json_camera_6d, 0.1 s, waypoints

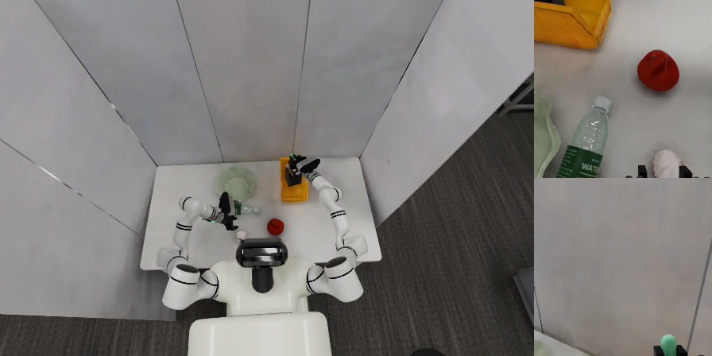R 128 -100 1368, -42 -52 74, 87 -46 16, 15. L -154 213 1323, 42 34 84, 21 87 -46, 37. Camera 1400, -1 -47 -88
{"right": {"position": [0.128, -0.100, 1.368], "rotation": [-0.257, -0.717, -0.648, 0.872, -0.461, 0.165], "gripper": 0.015}, "left": {"position": [-0.154, 0.213, 1.323], "rotation": [0.883, -0.366, -0.293, 0.207, 0.865, -0.456], "gripper": 0.037}}

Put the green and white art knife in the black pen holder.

{"right": {"position": [0.129, -0.106, 1.374], "rotation": [-0.204, -0.721, -0.662, 0.883, -0.427, 0.194], "gripper": 0.000}, "left": {"position": [-0.153, 0.213, 1.322], "rotation": [0.883, -0.368, -0.292, 0.209, 0.864, -0.457], "gripper": 0.036}}
